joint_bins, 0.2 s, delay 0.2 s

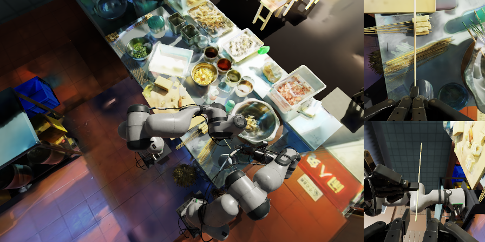R joints 23 30 -33 -110 68 54 -59, 427 -98 330, -54 84 0, 0 0 -100, 30. L joints -3 -13 -32 -125 -7 114 -116, 396 4 347, 1 -1 -100, 99 -10 1, 1. Camera 35 -19 1440, 18 24 -95, 80 -59 0

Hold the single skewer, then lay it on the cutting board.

130 124 130 124 129 132 129 86 128 128 129 128 128 128 128 0
